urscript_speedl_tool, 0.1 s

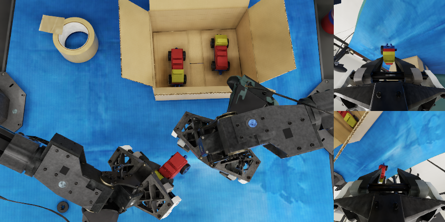R 94 585 44, 0 100 -4, 82 -2 -57, 49. L 5 638 1, 45 89 11, -68 26 68, 31. Camera 789, 2 98 21, 100 -2 0

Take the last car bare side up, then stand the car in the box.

speedl(in_tool([-0.171, -0.079, 0.028, 0.00, -0.03, 0.17]), a=5) # right
rq_move(31) # right
speedl(in_tool([0.003, -0.004, -0.004, -0.45, -0.28, 0.16]), a=5) # left
rq_move(178) # left
